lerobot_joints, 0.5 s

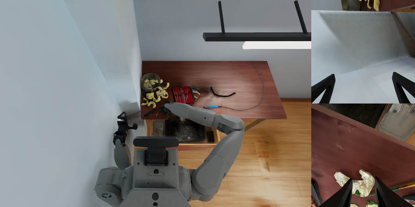R joints -68 -41 92 104 50 42 65, 548 -70 19, 23 2 -97, -39 92 -8, 35. L joints -25 -10 9 -139 -90 -14 46, 443 248 126, 92 -1 -39, -39 1 -92, 89. Camera 5 -11 1278, 43 2 -90, 2 -100 -2
{"right_j1.pos": -68.4, "right_j2.pos": -41.4, "right_j3.pos": 91.9, "right_j4.pos": 104.3, "right_j5.pos": 49.8, "right_j6.pos": 42.2, "right_j7.pos": 65.4, "right_grip.pos": 38, "left_j1.pos": -25.2, "left_j2.pos": -9.9, "left_j3.pos": 8.8, "left_j4.pos": -139.0, "left_j5.pos": -90.0, "left_j6.pos": -14.2, "left_j7.pos": 45.7, "left_grip.pos": 99}

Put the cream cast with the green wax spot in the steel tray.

{"right_j1.pos": -68.4, "right_j2.pos": -41.3, "right_j3.pos": 91.9, "right_j4.pos": 104.2, "right_j5.pos": 50.1, "right_j6.pos": 42.2, "right_j7.pos": 65.3, "right_grip.pos": 0, "left_j1.pos": -25.2, "left_j2.pos": -9.9, "left_j3.pos": 8.8, "left_j4.pos": -139.0, "left_j5.pos": -90.0, "left_j6.pos": -14.2, "left_j7.pos": 45.7, "left_grip.pos": 99}
